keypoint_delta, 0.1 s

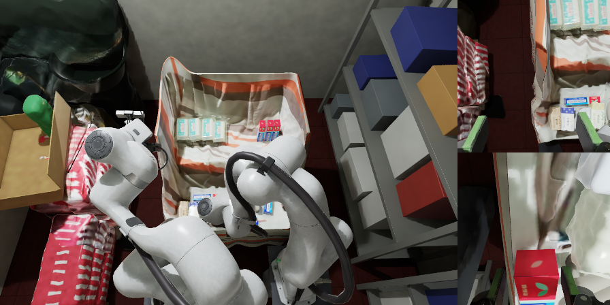R 45 1328 332, 35 93 3, -13 1 99, 62. L -291 848 477, -1 88 47, 100 0 2, 91. Camera 1240, 1 88 48, 100 -1 0

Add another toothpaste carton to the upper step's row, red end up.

R497501502494500540504499462 L500500500
